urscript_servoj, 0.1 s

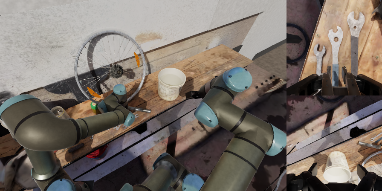R joints 46 -128 110 -95 -71 -40, 370 -357 420, 48 -1 -88, -1 100 -2, 87. L joints 49 -72 111 -130 -91 2, 490 57 47, 0 1 -100, 67 75 0, 28. Camera -71 -55 980, 63 -3 -77, -4 -100 1
servoj([0.8005, -2.2321, 1.9235, -1.6590, -1.2451, -0.7056]) # right
rq_move(1) # right
servoj([0.8585, -1.2491, 1.9407, -2.2679, -1.5812, 0.0298]) # left
rq_move(175) # left

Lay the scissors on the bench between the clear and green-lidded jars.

servoj([0.9141, -1.3761, 1.9826, -2.1848, -1.5812, 0.0796]) # left
rq_move(174) # left
